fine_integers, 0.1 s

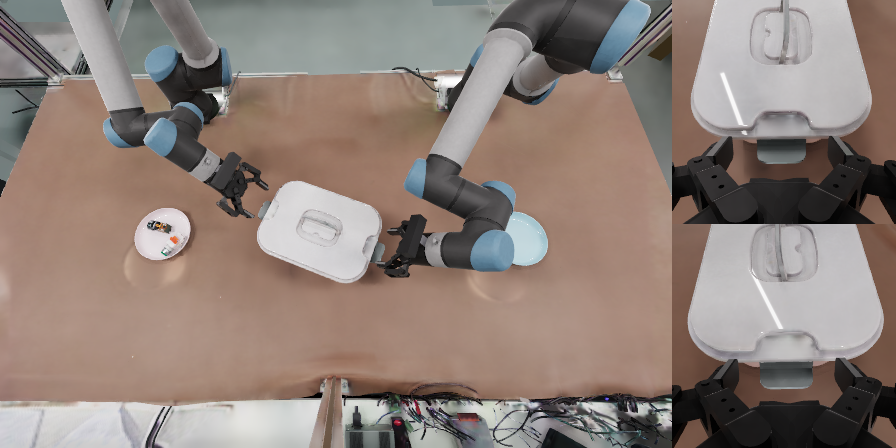R 481 -202 185, 24 58 -77, 92 -39 0, 85. L 628 146 200, -24 -58 -78, -92 39 0, 85. Camera 822 27 940, -34 -1 -94, 2 100 -2
48054,-20247,18525,-22090,-14641,-7848,8488,62809,14625,20000,13951,-21125,4981,8459

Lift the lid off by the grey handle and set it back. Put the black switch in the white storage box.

48037,-20217,18531,-22095,-14638,-7843,8500,62728,14580,19872,13946,-21123,4961,8500
